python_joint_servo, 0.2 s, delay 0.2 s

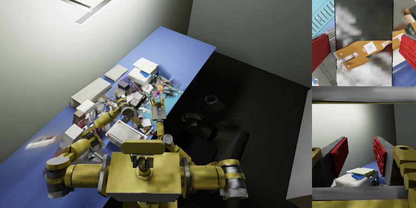R joints -90 109 -150 102 84 48 72, 597 -48 330, 96 10 26, 13 -98 -11, 34. L joints -131 -94 145 -79 -38 87 19, 512 71 33, 7 -34 -94, -98 -21 0, 81. Camera -185 -44 1312, 57 0 -82, 1 -100 1
right.servo_j([-1.575, 1.907, -2.615, 1.776, 1.468, 0.836, 1.255])
right.gripper.move(0.034)
left.servo_j([-2.284, -1.647, 2.529, -1.380, -0.669, 1.512, 0.333])
left.gripper.move(0.081)

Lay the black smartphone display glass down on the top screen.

right.gripper.move(0.036)
left.servo_j([-2.296, -1.646, 2.524, -1.401, -0.678, 1.536, 0.322])
left.gripper.move(0.083)
